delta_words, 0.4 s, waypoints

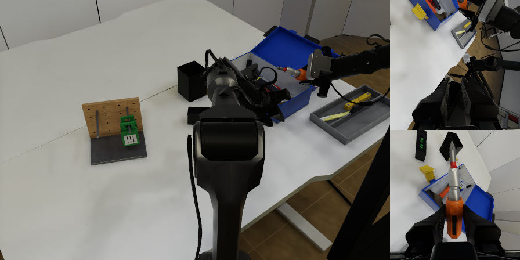R 327 647 928, -51 63 59, 15 -61 78, 32. L 190 592 674, 63 73 25, 77 -62 -14, 23. Camera 803, 0 68 73, 100 0 0

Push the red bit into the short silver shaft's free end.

R right 54 down 42 away 1 tipnear 29 cw 36 tipleft 12 close 32 L right 0 open 1
